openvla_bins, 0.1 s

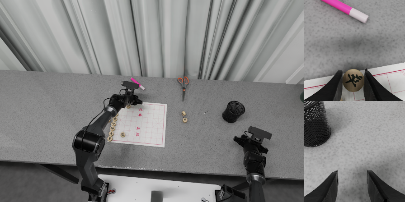R 476 185 877, 33 -20 92, 90 36 -25, 36. L -107 -14 1037, 18 -5 98, 95 25 -17, 25. Camera 905, 0 -57 -82

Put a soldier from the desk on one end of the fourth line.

128 128 128 128 128 128 91 128 128 128 128 128 128 47
